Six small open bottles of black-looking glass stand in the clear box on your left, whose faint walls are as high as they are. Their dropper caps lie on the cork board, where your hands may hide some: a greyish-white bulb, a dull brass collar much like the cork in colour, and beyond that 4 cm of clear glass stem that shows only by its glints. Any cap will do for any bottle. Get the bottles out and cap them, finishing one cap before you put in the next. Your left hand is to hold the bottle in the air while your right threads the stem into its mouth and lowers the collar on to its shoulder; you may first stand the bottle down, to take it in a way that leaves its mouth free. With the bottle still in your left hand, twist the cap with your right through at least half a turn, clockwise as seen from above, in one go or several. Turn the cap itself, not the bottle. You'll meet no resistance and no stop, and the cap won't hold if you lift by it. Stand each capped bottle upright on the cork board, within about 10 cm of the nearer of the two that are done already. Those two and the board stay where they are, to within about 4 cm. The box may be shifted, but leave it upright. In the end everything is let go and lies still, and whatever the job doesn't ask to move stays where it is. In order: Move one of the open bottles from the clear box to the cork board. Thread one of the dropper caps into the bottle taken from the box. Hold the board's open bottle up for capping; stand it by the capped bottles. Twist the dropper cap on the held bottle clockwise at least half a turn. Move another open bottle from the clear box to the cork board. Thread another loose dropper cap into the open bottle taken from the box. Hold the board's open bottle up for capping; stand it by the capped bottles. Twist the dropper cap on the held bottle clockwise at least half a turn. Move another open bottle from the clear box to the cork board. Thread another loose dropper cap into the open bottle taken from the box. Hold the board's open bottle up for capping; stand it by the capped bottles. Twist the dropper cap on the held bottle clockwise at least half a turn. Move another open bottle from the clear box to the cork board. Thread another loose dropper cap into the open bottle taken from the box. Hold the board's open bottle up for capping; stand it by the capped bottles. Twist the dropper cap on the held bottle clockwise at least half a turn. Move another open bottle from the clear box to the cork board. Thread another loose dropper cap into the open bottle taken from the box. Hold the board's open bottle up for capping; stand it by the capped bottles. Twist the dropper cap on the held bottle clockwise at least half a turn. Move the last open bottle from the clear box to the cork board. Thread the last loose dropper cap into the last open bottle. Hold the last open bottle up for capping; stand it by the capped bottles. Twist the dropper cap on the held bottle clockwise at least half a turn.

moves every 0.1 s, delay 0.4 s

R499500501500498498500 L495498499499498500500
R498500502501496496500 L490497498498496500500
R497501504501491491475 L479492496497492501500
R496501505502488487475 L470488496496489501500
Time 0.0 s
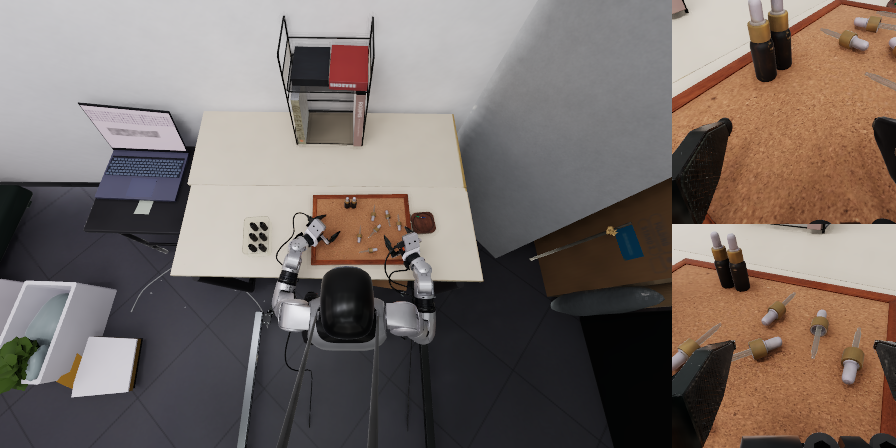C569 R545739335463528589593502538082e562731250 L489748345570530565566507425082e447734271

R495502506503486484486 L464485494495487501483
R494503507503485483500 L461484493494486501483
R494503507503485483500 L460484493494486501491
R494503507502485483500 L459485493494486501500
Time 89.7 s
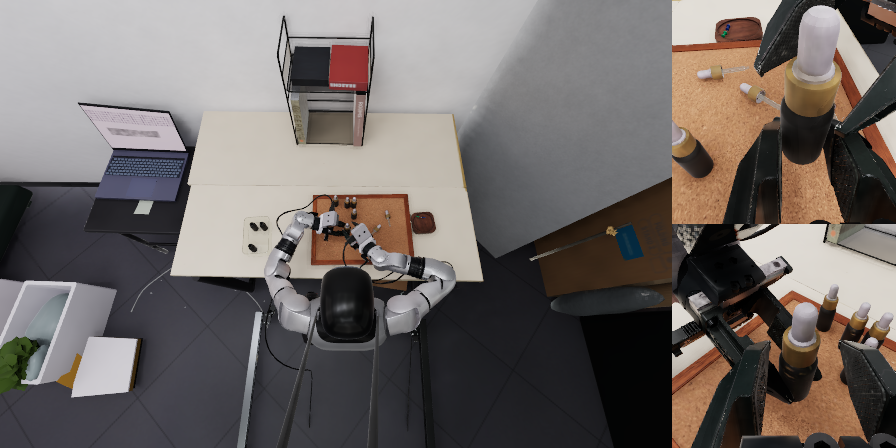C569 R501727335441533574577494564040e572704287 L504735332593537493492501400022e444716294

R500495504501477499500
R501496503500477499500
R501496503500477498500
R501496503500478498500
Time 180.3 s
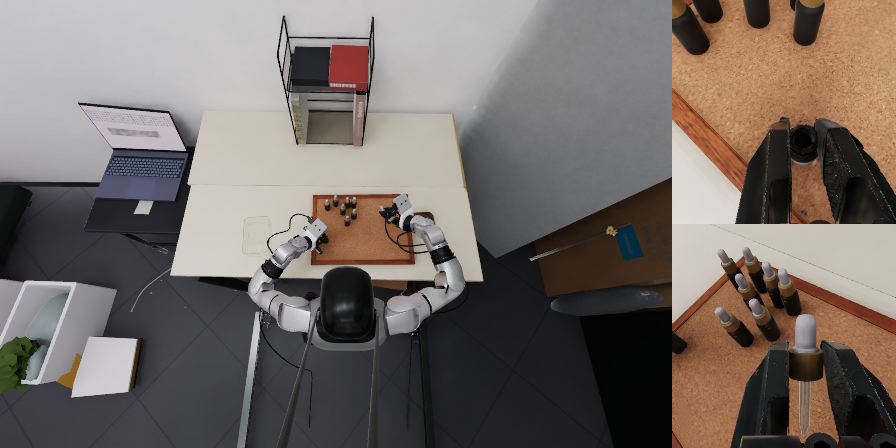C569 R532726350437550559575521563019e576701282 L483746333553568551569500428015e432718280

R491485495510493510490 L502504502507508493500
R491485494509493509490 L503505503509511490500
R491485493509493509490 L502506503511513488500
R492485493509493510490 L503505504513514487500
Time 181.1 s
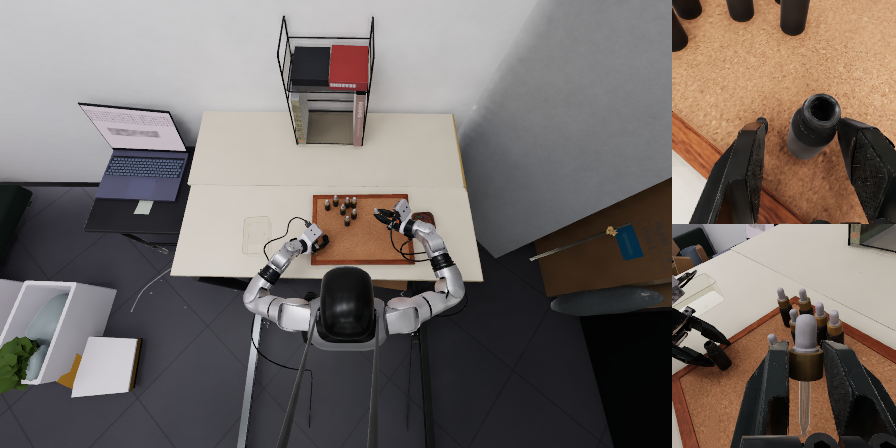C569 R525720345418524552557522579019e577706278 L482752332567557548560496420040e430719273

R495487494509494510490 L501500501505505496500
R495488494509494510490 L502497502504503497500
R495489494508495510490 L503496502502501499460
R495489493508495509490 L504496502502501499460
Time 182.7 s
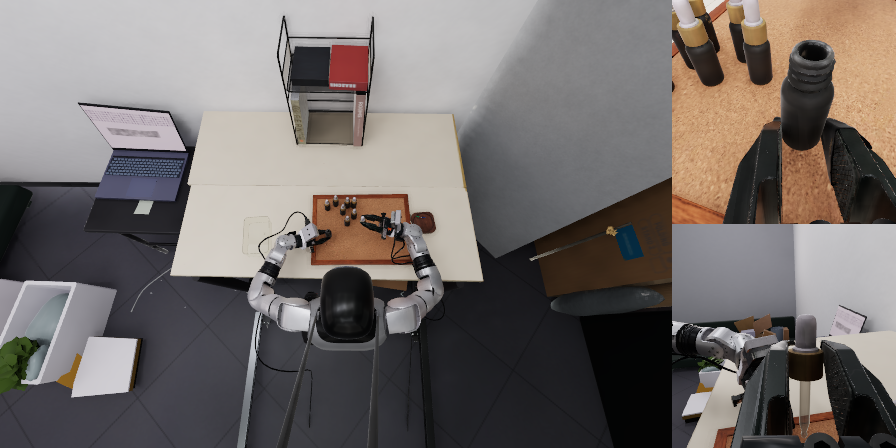C569 R512708333406471518517504598019e567719281 L487746333588537529531503405022e433720276

R490499501 L515495500499509500490
R490499501 L514495500500508500490
R492499501 L511496501500507501490
R493498501 L510496501500506500490
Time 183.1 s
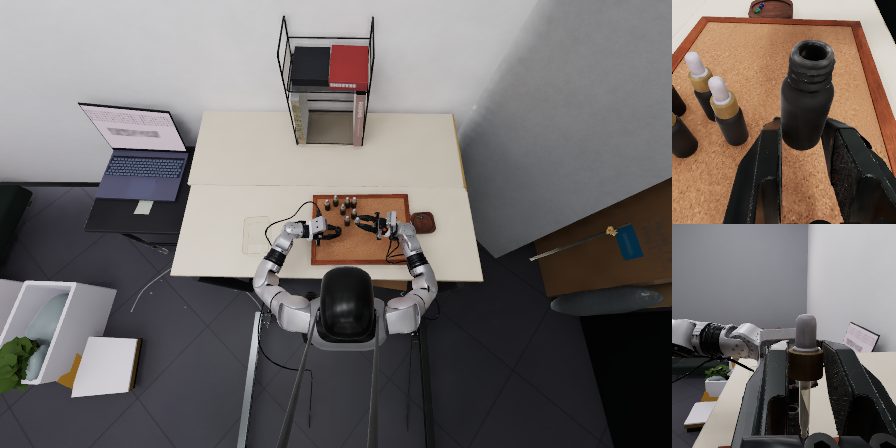C569 R508707332407465511512500599019e564721283 L496739332593536509510501400022e436718285

R494497500 L507497501500504500490
R495497500 L506497501500503500490
R495498500 L507495502501504500490
R494497500 L509495502501505500490
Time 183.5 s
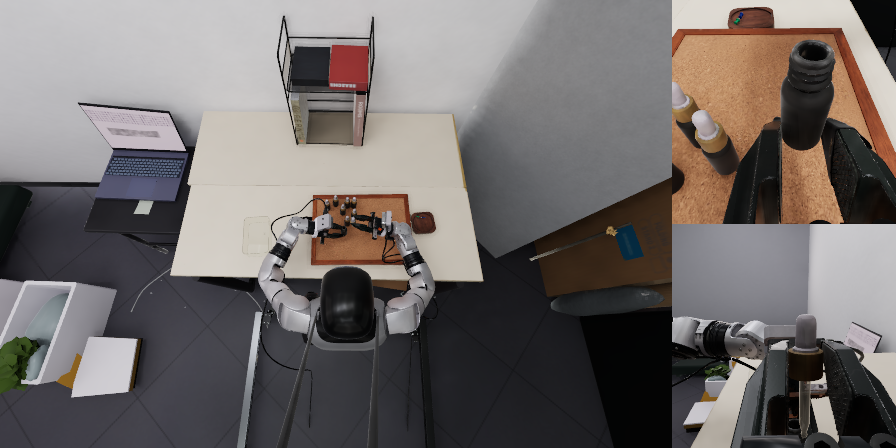C569 R504707332407465511512500599019e562722284 L500737332593537500500500400022e440717290

R495497500 L507496502501504500490
R498497500 L504497501
R499497499 L502497501
R500497499 L502497501
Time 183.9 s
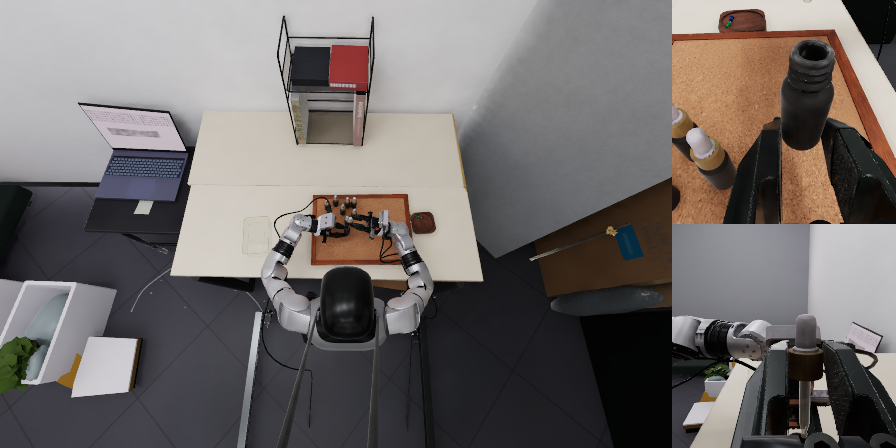C569 R502707332407465511512499599019e561722285 L503737332593537495495500400022e442716292

R500497499 L502497501
R500497499 L502497501
R501497499 L501497501
R501497499 L500498501
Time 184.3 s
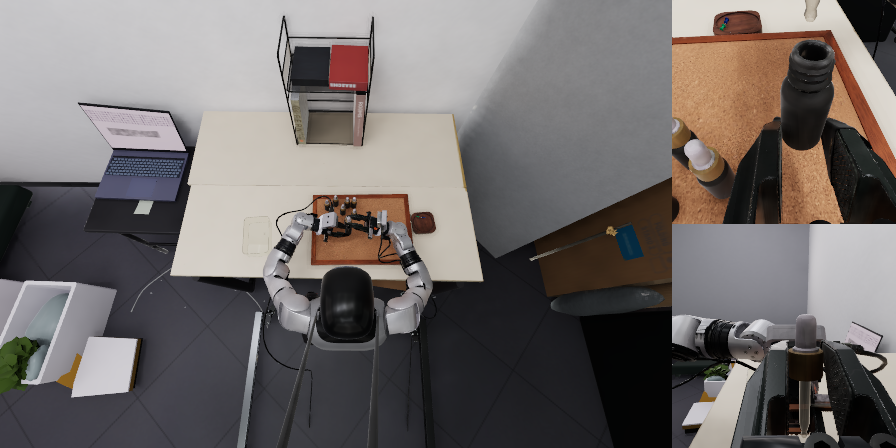C569 R501707333407466511512499599019e561722285 L504737332592538493492500400022e444716293

R501498500
hold
hold
hold
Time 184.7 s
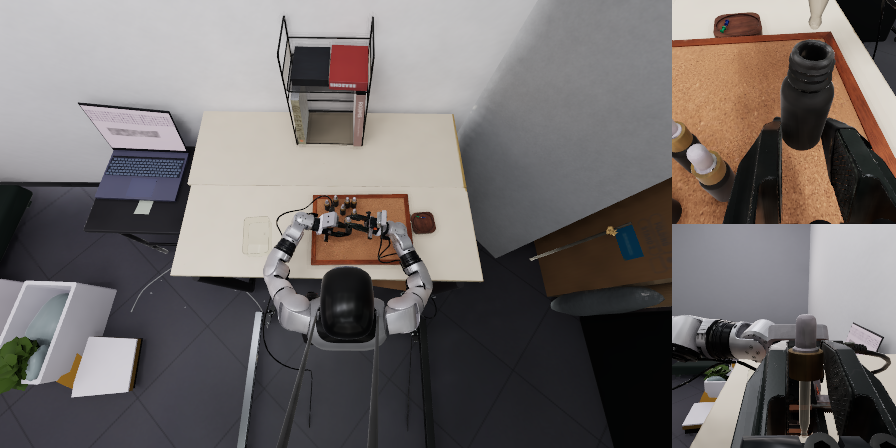C569 R501707332407465511512499599019e560722285 L504736332592537493492501400022e444716293

hold
R500501500
R501503500
R501505499501500500490
R500508500502500499490
R500508500
R500510500
R499511499
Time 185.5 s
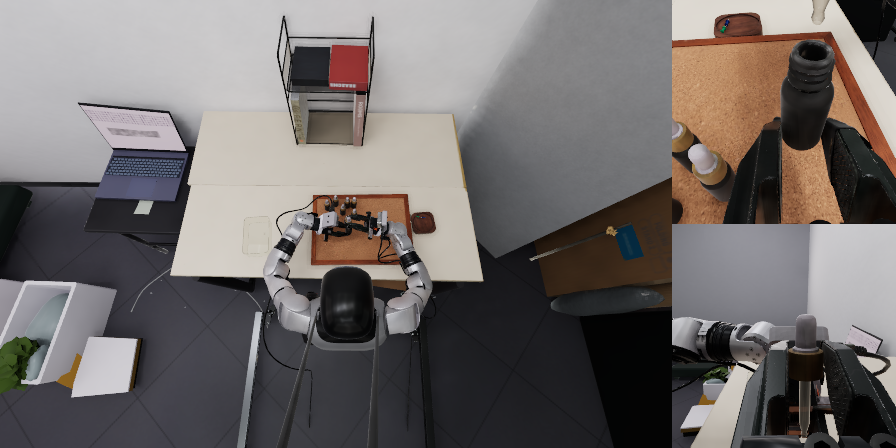C569 R501707332407464511512499599019e560723285 L504736332592537493492501400022e444716293

R499511500
R499511500
R499511500
R499511500
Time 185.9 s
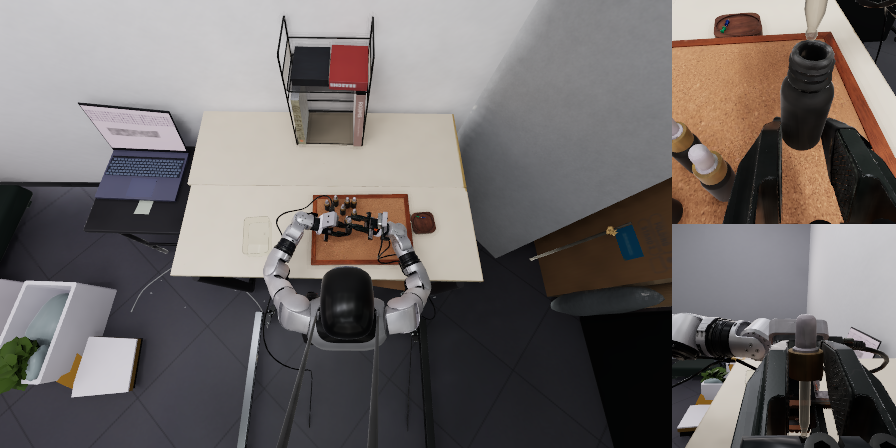C569 R501708332408463511513497599019e559723285 L504736332592537493492501400022e444716293

R499511500
R499512499
R499511499
R499512499
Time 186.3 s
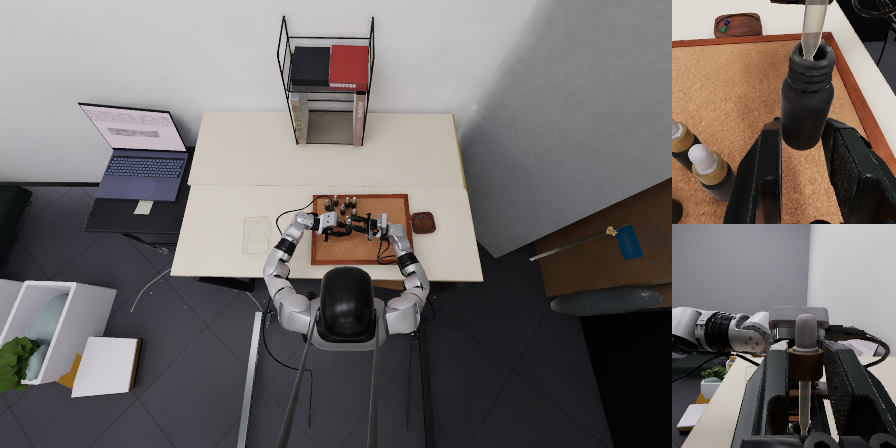C569 R501711332408463511513497599019e558724284 L504736332592537493492501400022e444716293

R499512499
R499511500
R499512499
R499512499
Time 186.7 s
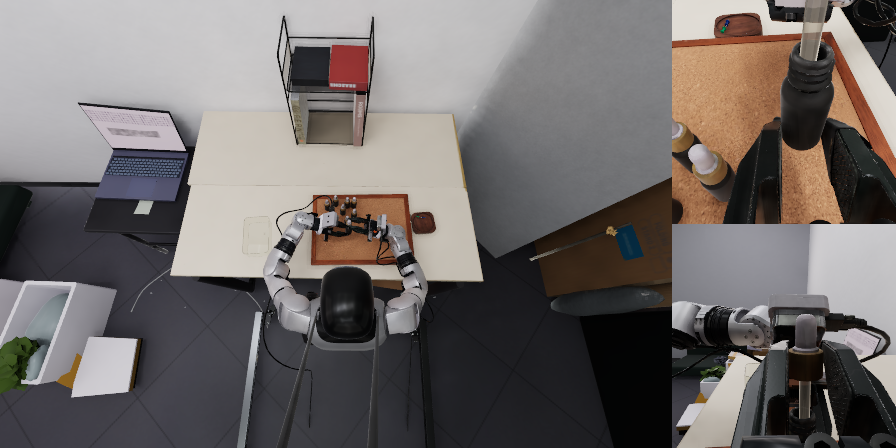C569 R501713332408463511513497599019e557725284 L504736332592537493492501400022e444716293

R499511499
R499512499
R498512499
R498511499
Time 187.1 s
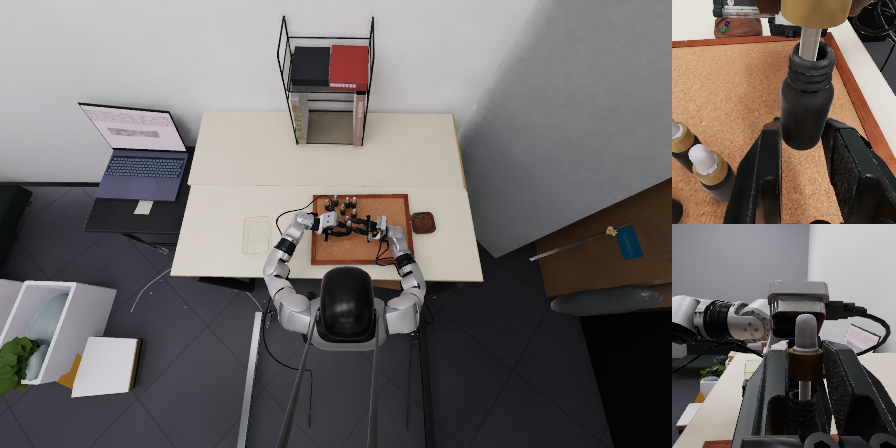C569 R501716332408463511513497599019e556725284 L504736332593537493492501400022e444716293

R499511500
R499511499
R499510500
R498509499
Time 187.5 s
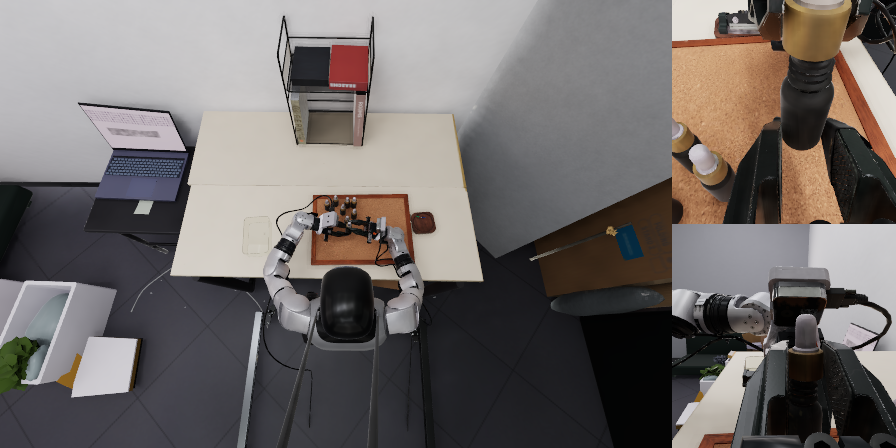C569 R502719332408463511513497599019e555726285 L504736332593537493492501400022e444716293

R498509500
R498507499
R499505499
R499504499
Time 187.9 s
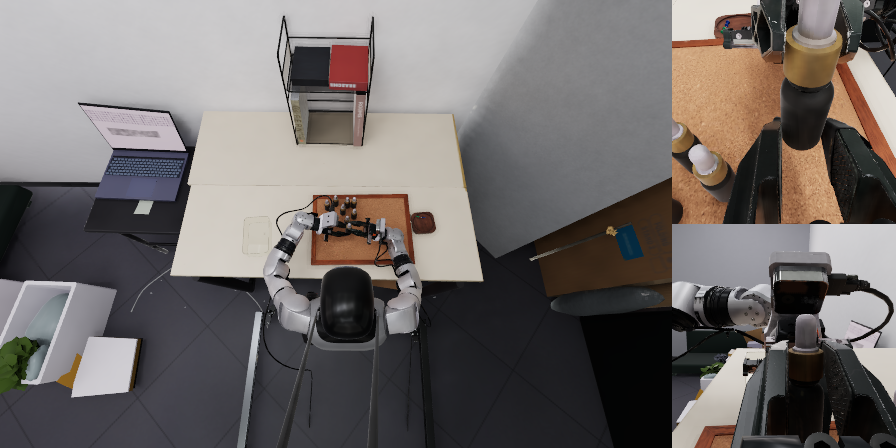C569 R502721332408463511513497599019e553727285 L504736332593537493492501400022e444716293

R499504499
R499504499
R499504499
R499504499
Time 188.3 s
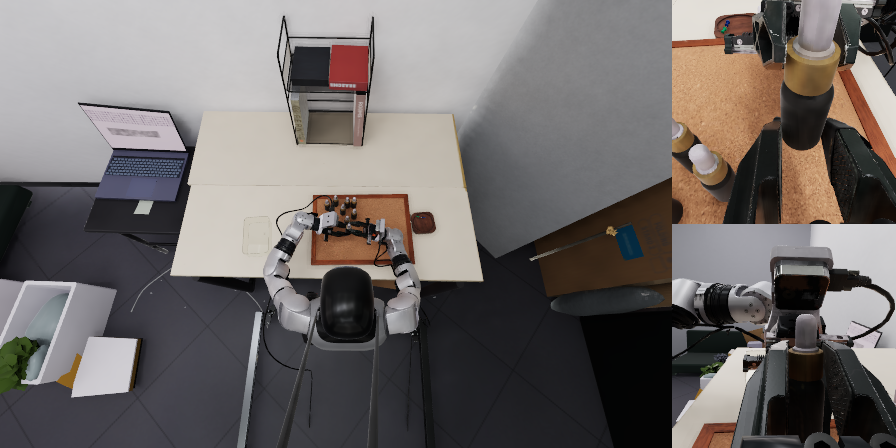C569 R501722332408463510512497599019e552727285 L504736332593537493492501400022e444716293

R499503499
R499503499
R499503499
R499502500
R500502500
R500502500500503500490
R500502500500506500490
R500501500500513500490
R500500500500518500490
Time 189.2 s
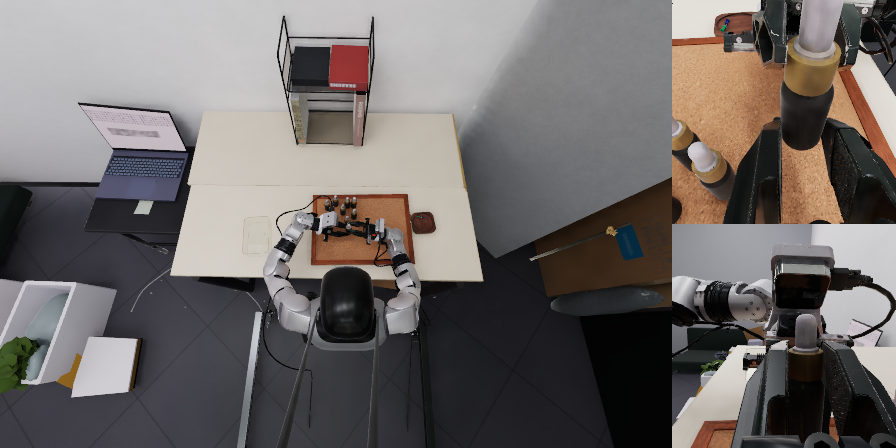C569 R501722332407464510512496599019e553727285 L504736332592538493492500400022e444716293

R500500500500521501490 L501498500
R500499500501522501490 L501498500
R500499500501523500490
R500498500500523500490
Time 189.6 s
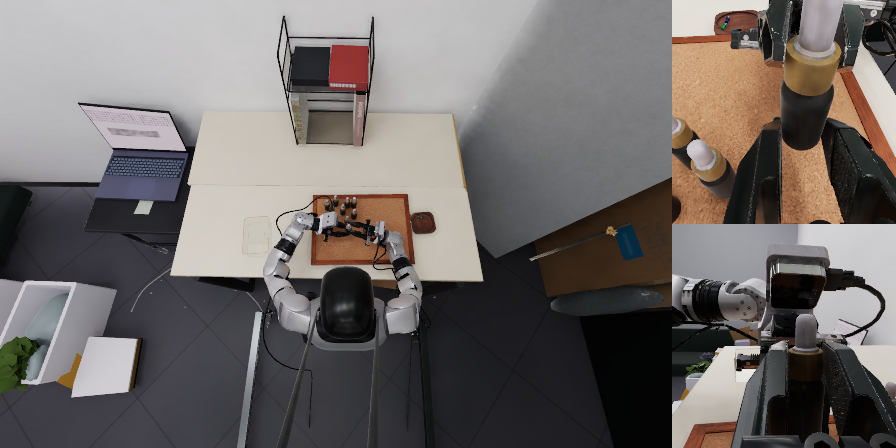C569 R501723332409463520523496597019e554728282 L504737332592538493492500400022e444716293

R500498500500523500490
R500498500500524501490
R500498500500524501490
R500498500501523500490
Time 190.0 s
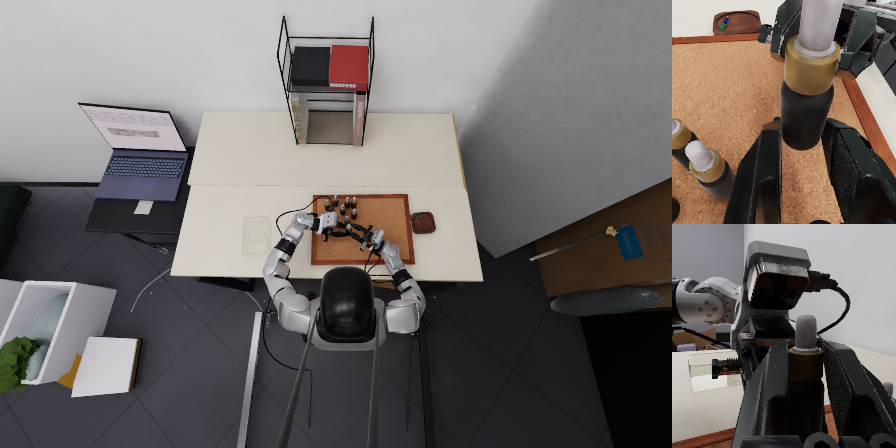C569 R501723333419462544549496587019e556732272 L504737332592538493492500400022e444716293

R499498499501519500490
R499499499500516500490
R499499499499509500490
R499500499499505500490
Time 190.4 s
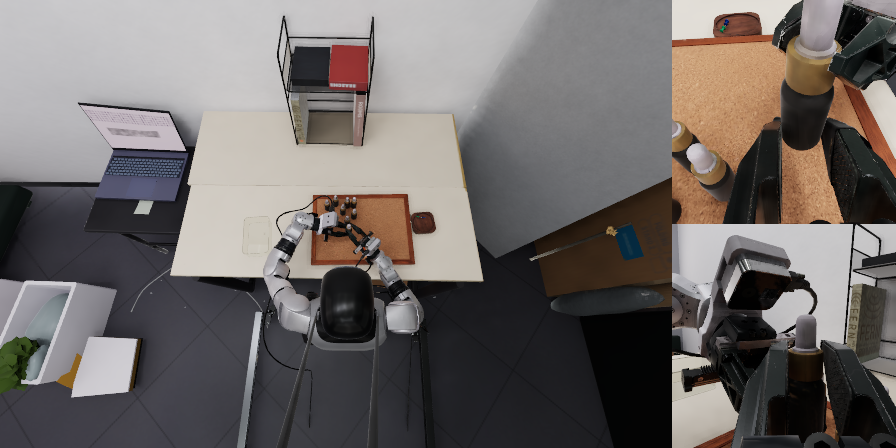C569 R501722334436461566572497569019e554735264 L504736332592537493492501400022e444716293

R499500499499501500523e496501496
R499500499499499500523
R501499499498494497518
R502493500499490496500 L499504499
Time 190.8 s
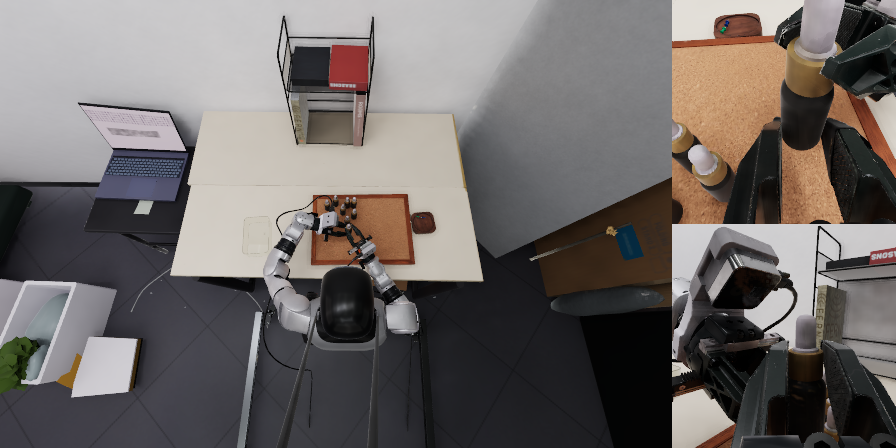C569 R501722334448461576583496555019e551736260 L504736332592537493492501400022e444716294

R502494501497486493500 L499504499
R501494501496483492500 L499504499
R500495500495482490500 L499504499
R500494500494482490500 L499503499
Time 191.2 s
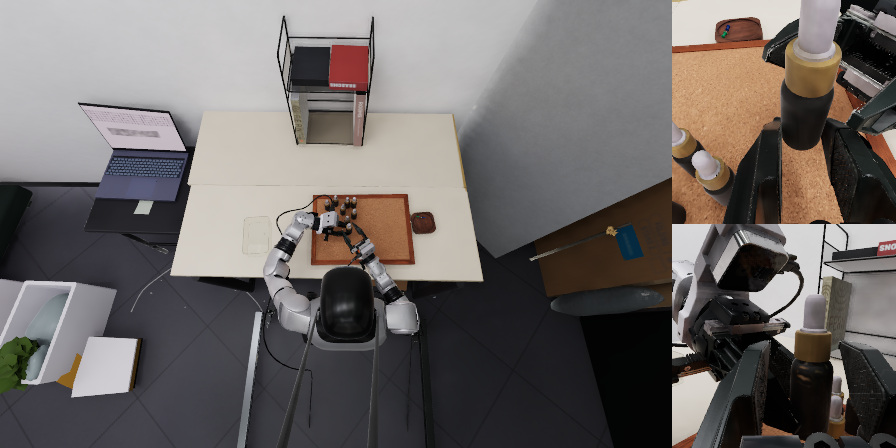C569 R501724334443466575581493558040e552736260 L504735332593537493491502400022e444715294

R500494500494482490500 L499502500
R500494500494481490500
R500495500494481490500
R501497501493482490500
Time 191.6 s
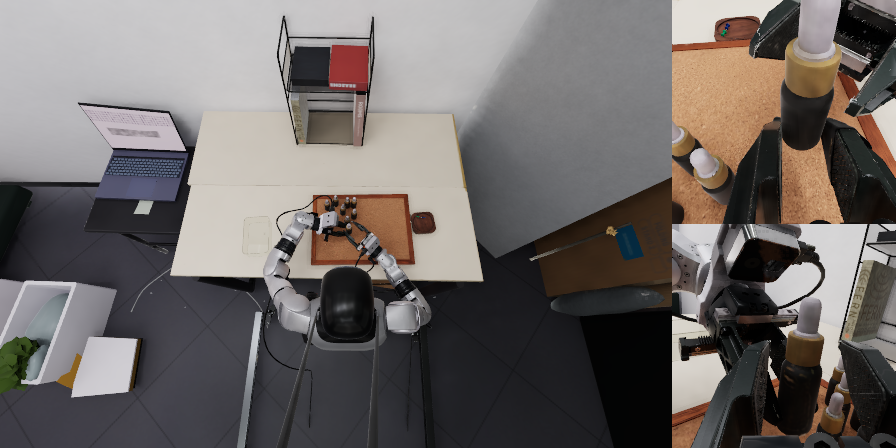C569 R501724334425480563566485574041e561731266 L504736332593537493492501400022e444716294

R502497501493483490500
R502497501493483489500
R502498501493482489500
R502498501493482489500
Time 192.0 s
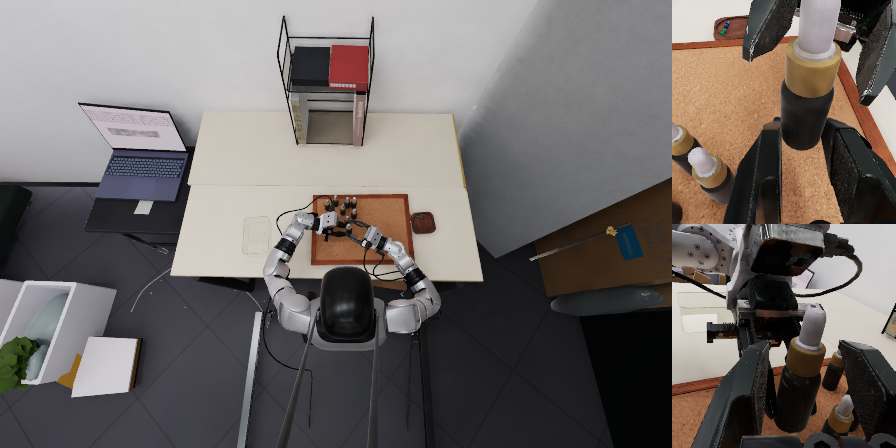C569 R501724333410497543543482589041e566724274 L504736332593537493492501400022e444716293

R502498501493483489500
R502498501494483489500
R502497501494483489500
R502498500494482488500
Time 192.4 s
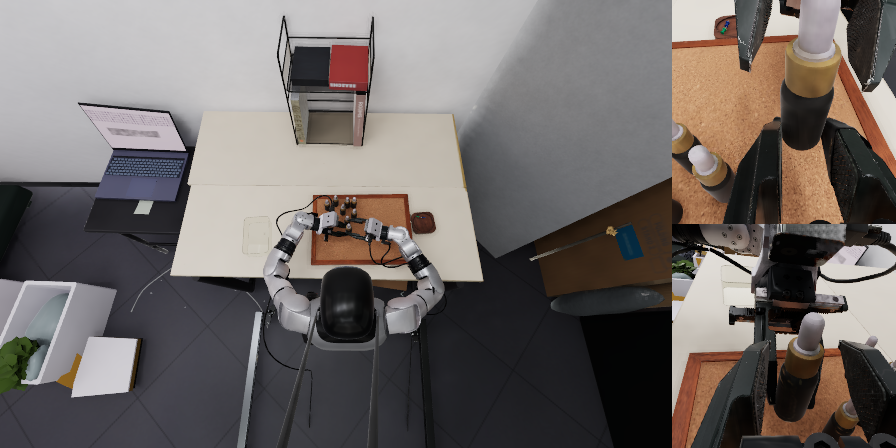C569 R501724333403515521519484597041e567717283 L504736332593537493492501400022e444716293

R503498499495485490500
R503498499496488492500
R502497500497493496492
R501495502499496499492
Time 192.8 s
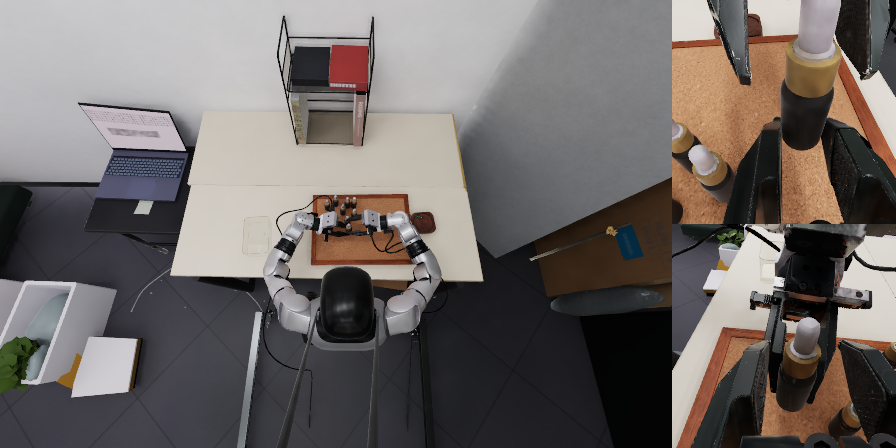C569 R501724332405531497494491599041e564711292 L504736332593537493492501400022e444716293

R500494502500499501495
R499492502
R498491502
R498491502502500502500
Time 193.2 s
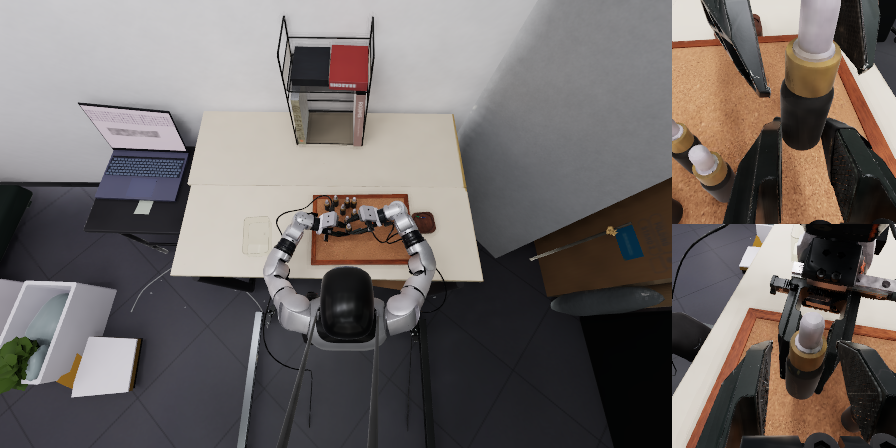C569 R502726331410541482480498598036e559706297 L504736332593537493492501400022e444716293

R499492502502500502500
R499494501
R499496500
R499498500
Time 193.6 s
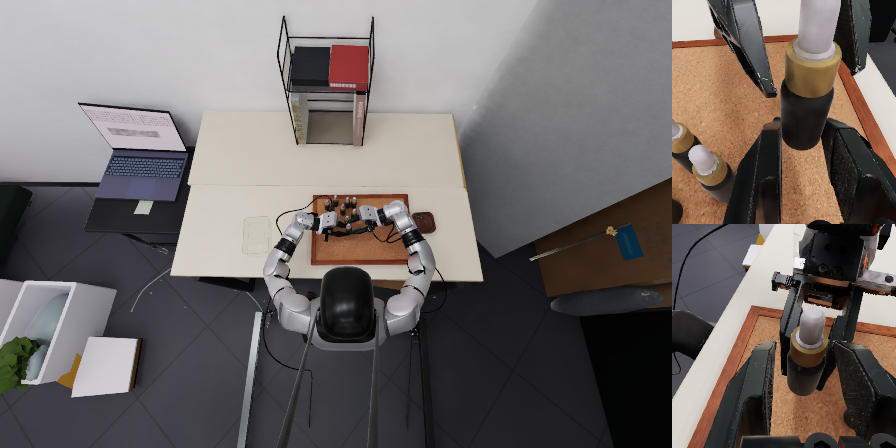C569 R502726332411541482479499598033e559706298 L504736332593537493492501400022e444716293

hold
hold
hold
R500500500500500500476
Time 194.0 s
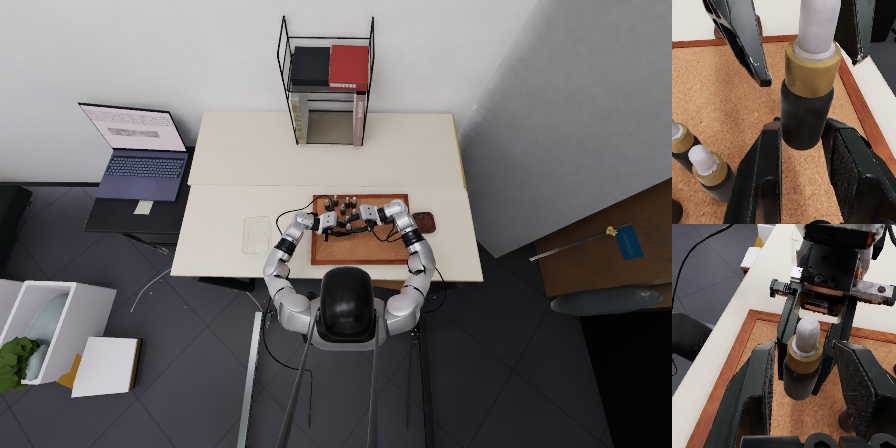C569 R502724332410540482479497598033e559706298 L504736332593537493492501400022e444716293

R500500500500500500476
R500501500500502500487
R500502501500505501491
R499502500500511501491
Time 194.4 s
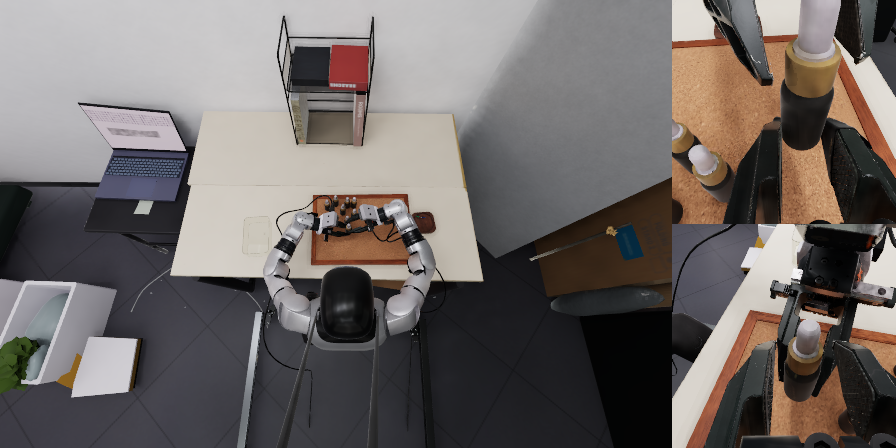C569 R502724332410540482479497598028e559706298 L504736332593537493492501400022e444716293

R499503500500517500491
R499502500500521500490
R499502500500522500490
R499502500500523500490e518503482
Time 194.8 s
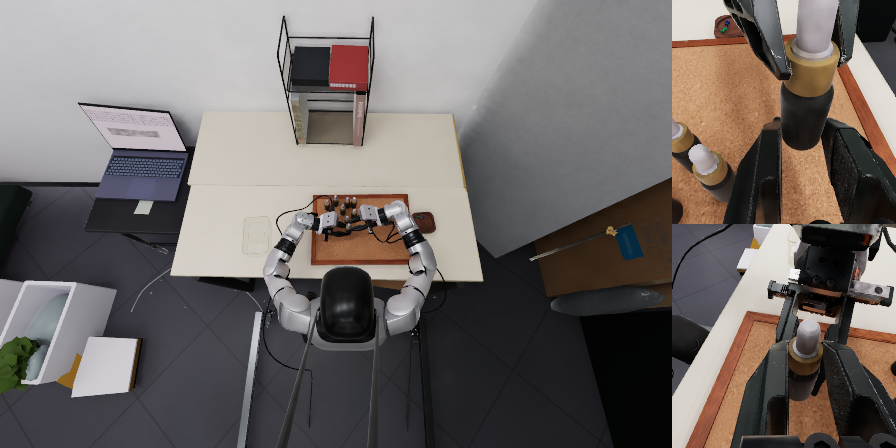C569 R502724332409540486483497599019e560706296 L504736332592537493492501400022e444716293

R499502500500524500490e515503483
R499502500500524501490
R500502501500524501490
R501502500499524500490 L502499499
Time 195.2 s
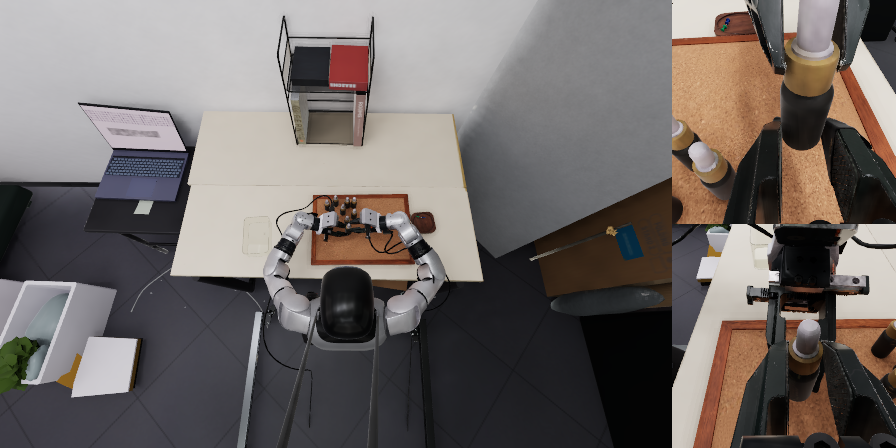C569 R502725332408539509508496600019e567709290 L504736332592538493492501400022e444716293

R501502500499524500490 L502499499
R501501500500524500490 L502499499
R502501500500524500490 L502499499
R502501500500524500490 L502499498
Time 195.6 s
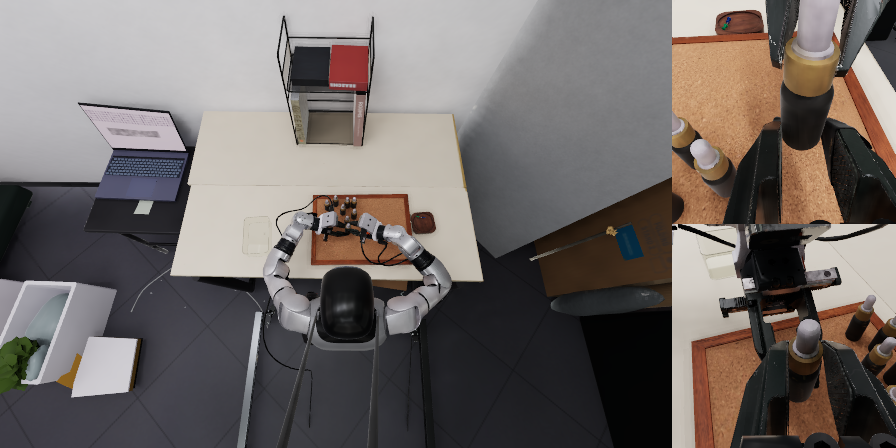C569 R501725333414537536537496593019e570711285 L504737332592538493493501400022e444715293

R502501499500524500490 L501499498
R502501499500524500490 L501499498
R503501499500524500490 L501500498
R503502499500523500490 L501500498
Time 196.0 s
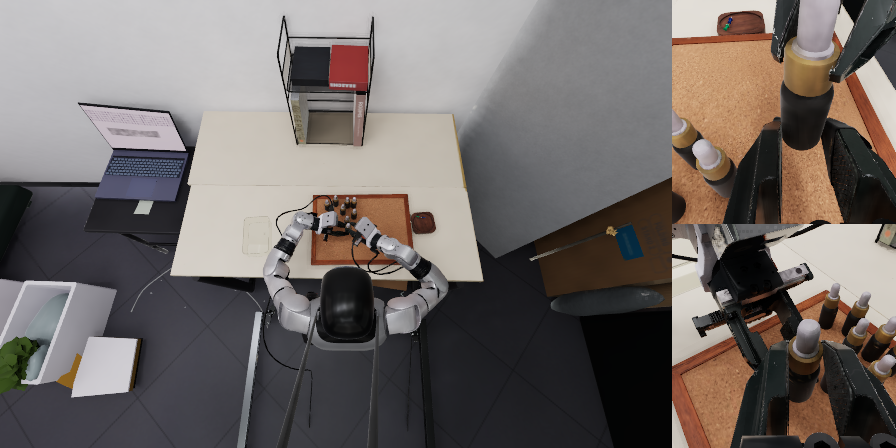C569 R501724334429537560563496578019e569715283 L504736333592538494493501400022e444715293

R503502499500523500490 L501501498
R502503498500517500490
R502503499500512500490
R501502499500505499523
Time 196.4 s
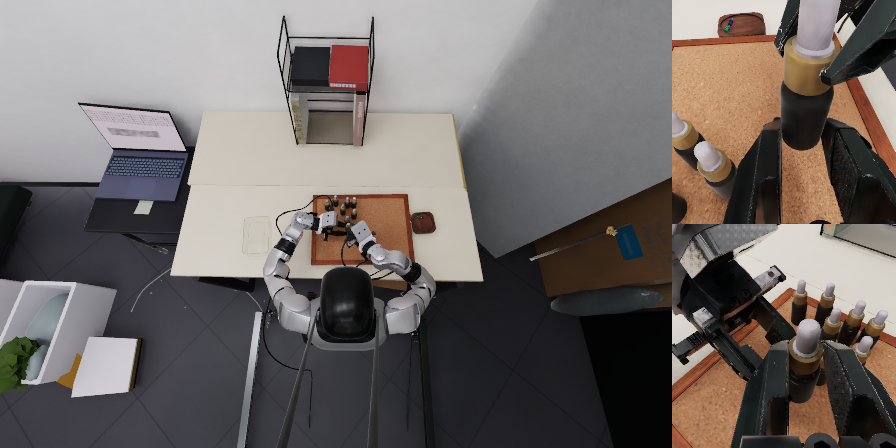C569 R501724335449536578583496556019e562722284 L504736333593537494493501400022e444716293

R500503499500501499523
R501503499499494499515 L499502502
R501504500499489499500 L497502504
R502503500499483499500 L497502503
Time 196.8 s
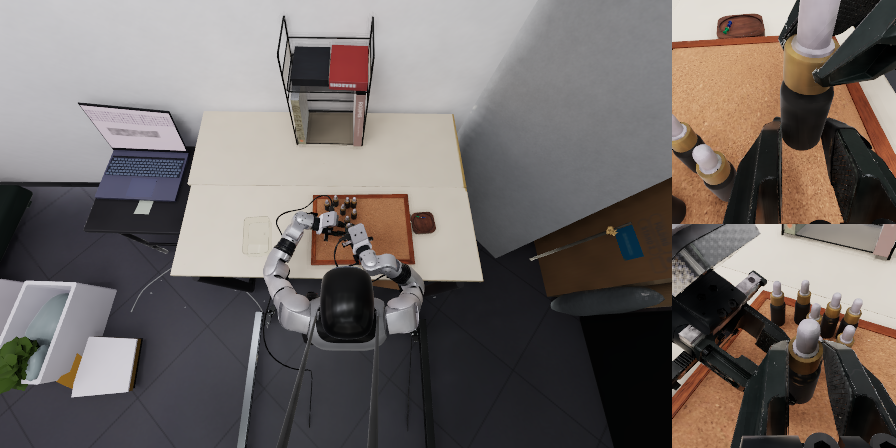C569 R502724335464535587592497539022e555726285 L504736332593537493492501400022e444716293

R500503500499479500500 L497502503
R501502502499478499500 L498502502
R499501502499477500500 L498501502
R499501502500477500500
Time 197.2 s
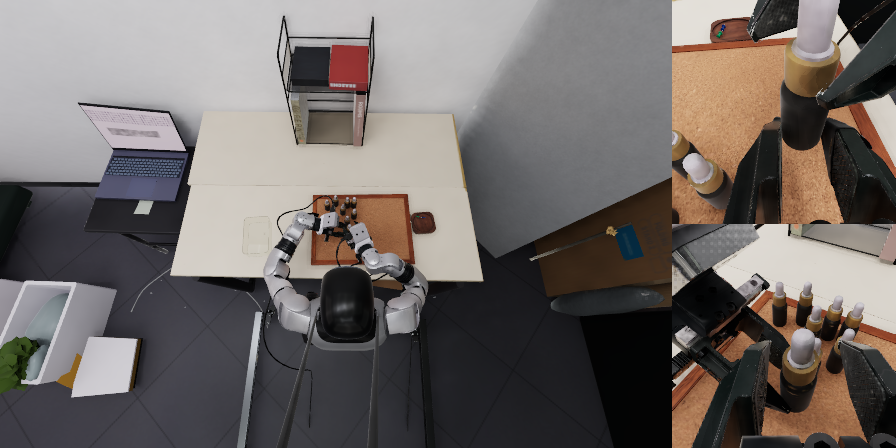C569 R502723335457536583588496547040e559724285 L505736331593537491490501400022e444716294

R500501502500478500500
R500501502501478499500
R500503501500477498500
R500504501500477498500
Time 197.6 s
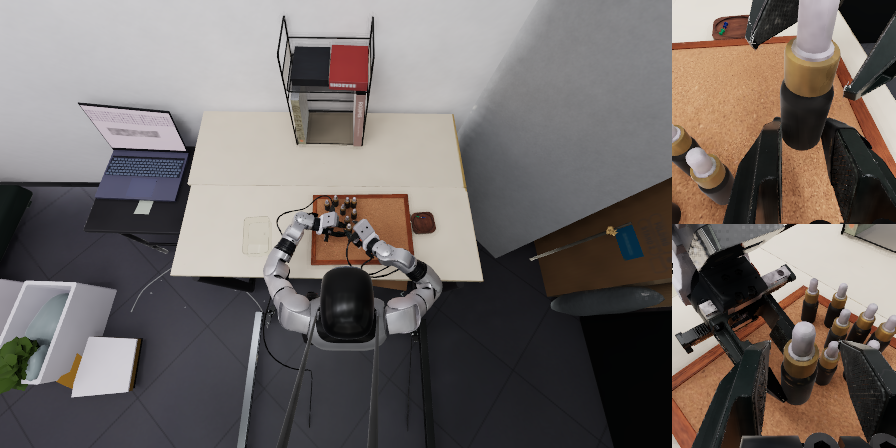C569 R502724334435538566571497571040e567717283 L504736332593537492491501400022e444716293

R501505501499477498500
R502505501499478498500
R503506501500478498500
R503506501500478498500
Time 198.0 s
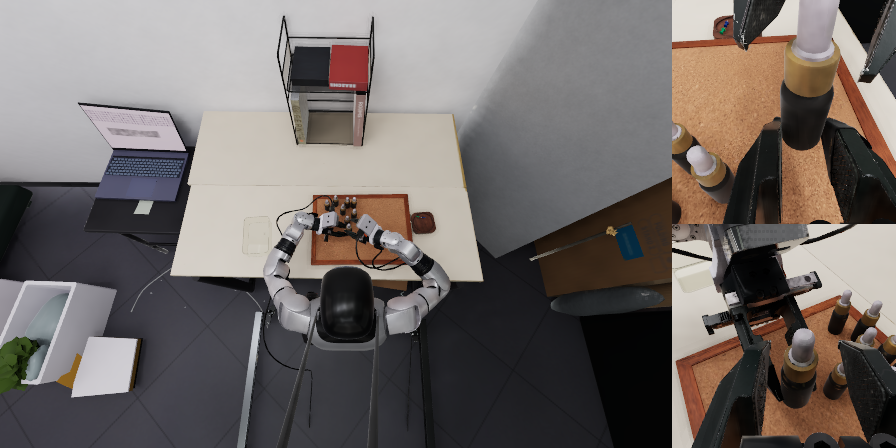C569 R501723334419537545547496588040e570712284 L504736332593537492492501400022e444716293

R502506500499477498500
R503507500499477497500
R504508499499478497500
R504508498500481497500
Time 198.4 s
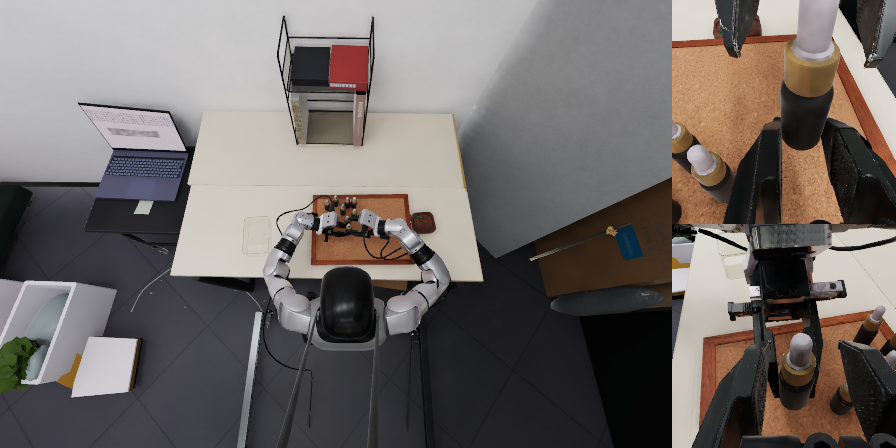C569 R501722333410538520520497598040e568708289 L504736332593537492492501400022e444716293

R505507497499485498500
R504507498499491498492
R504506500500496498492
R502505500500498498472
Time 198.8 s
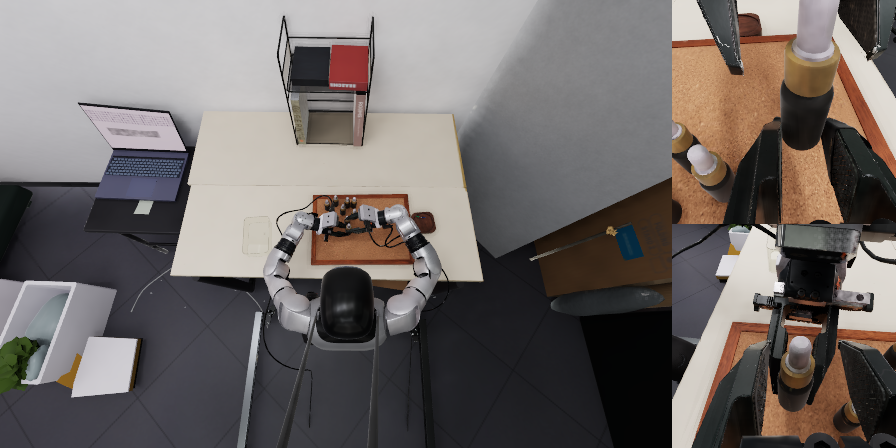C569 R501723333408539493491497600040e563706295 L504736332593537493492501400022e444716293

R501504500500499499476
R501504500500503499487
R501504501500506499491
R500504500500513499491
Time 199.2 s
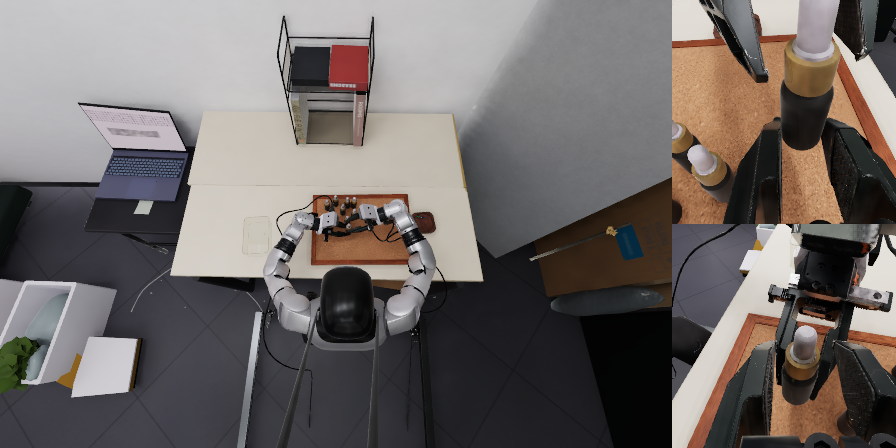C569 R502724332410539482480497598028e559705298 L504736332593537493492501400022e444716294

R500504500499518500491e522500484
R500504499499522500490e524501481
R500504500499523500490
R500504500499524500490
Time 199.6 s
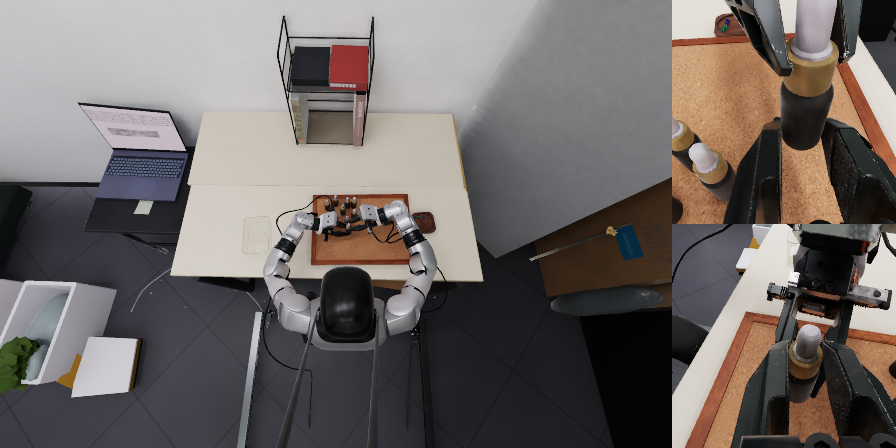C569 R502724332409540486483496599019e561706297 L504736332592538493492501400022e444716294

R500504500499524500490
R501504500498524500490
R502504500498524500490
R502504500499525500490 L502499499
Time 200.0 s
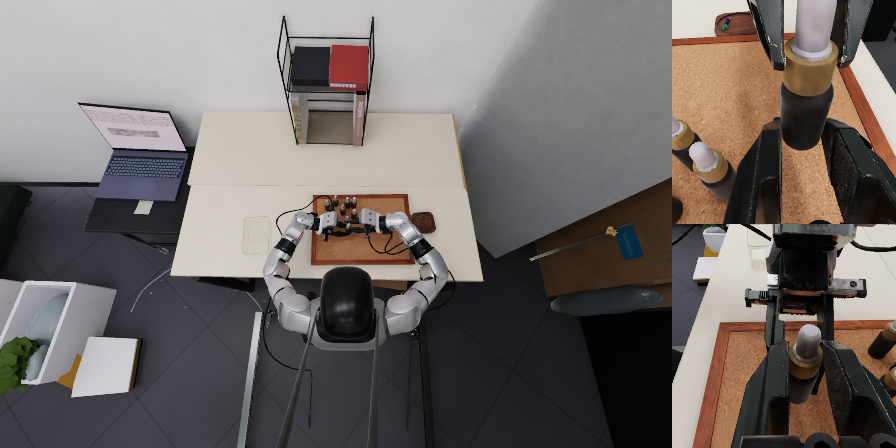C569 R501724333408538511509495599019e568706290 L504736332592538493492501400022e444716294

R502504500499525499490 L502499499
R503503500499524499490 L502499499
R503503499498524500490 L502499499
R503503499499524500490 L501499499
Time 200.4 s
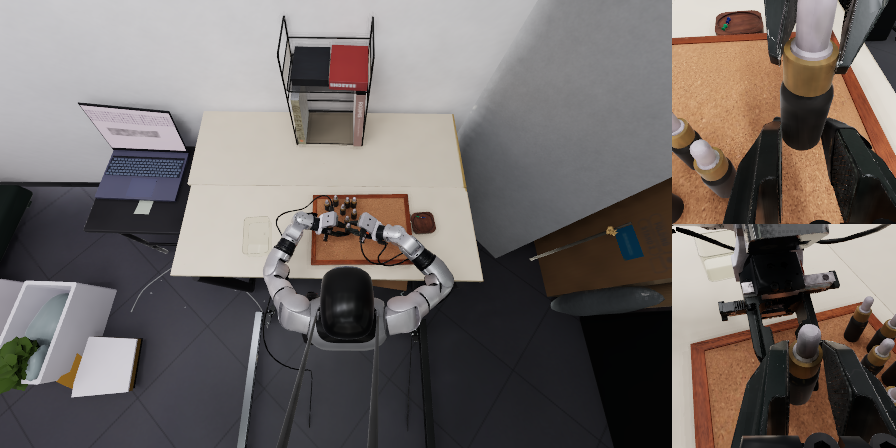C569 R501724333415537537538495592019e571709285 L504737332592538493493501400022e444716293

R503503499499524500490
R503503499499524500490
R503503499499524500490e475524503
R503503498499523500490e473522503
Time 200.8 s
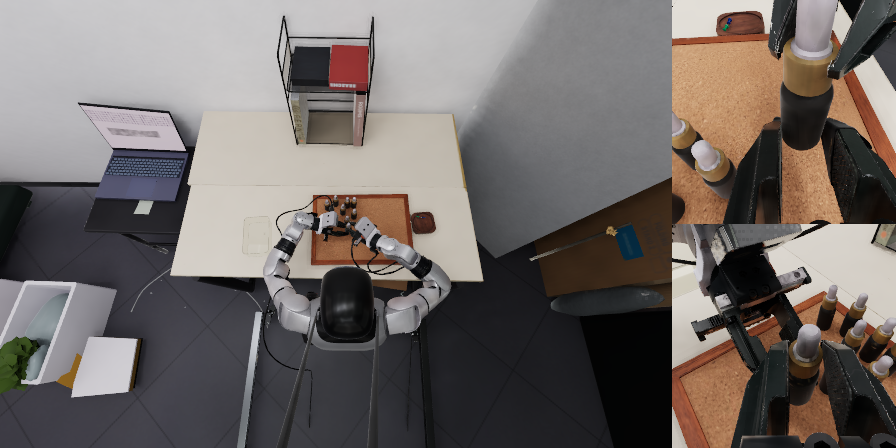C569 R501724334430537561564496577019e570713283 L504736333592538494493501400022e444716293

R504504498499522499490
R503504498499516499490
R502504499500510499490
R501504499500505499490
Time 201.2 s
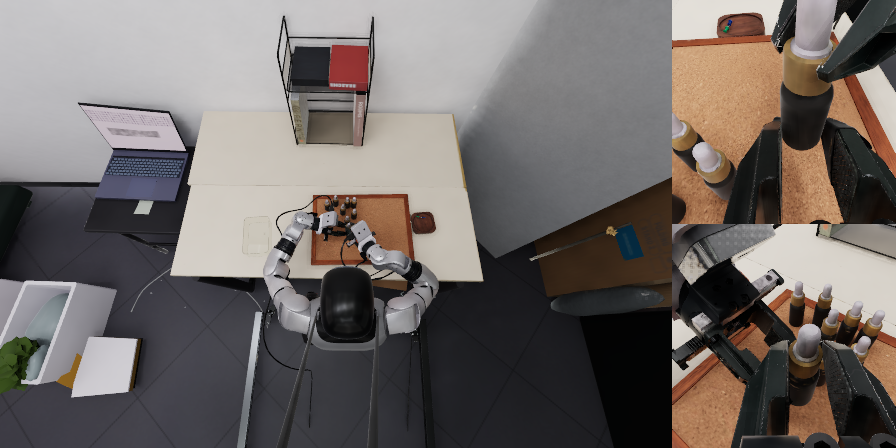C569 R501723335450536579584497554019e563720285 L504736333593537494493501400022e444716293

R500504498
R500504498
R500504498
R500503499
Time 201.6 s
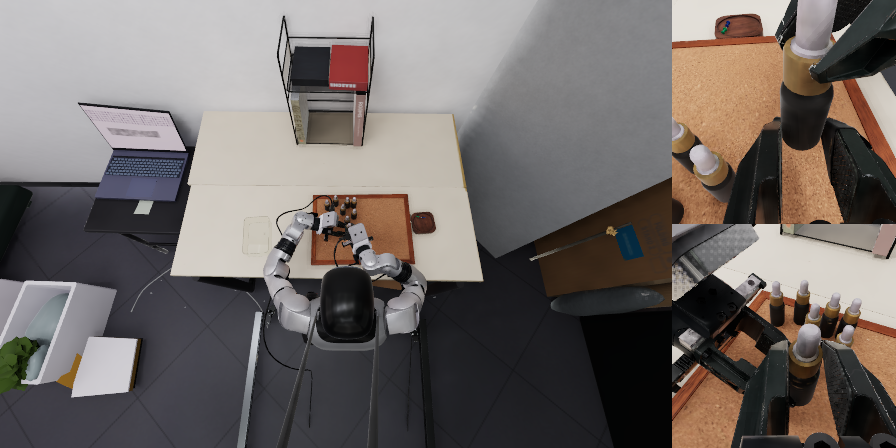C569 R502723335465536586592497539019e557724286 L504736332593537493492501400022e444716294

R500503499
R500503499
R500503499
R500502499
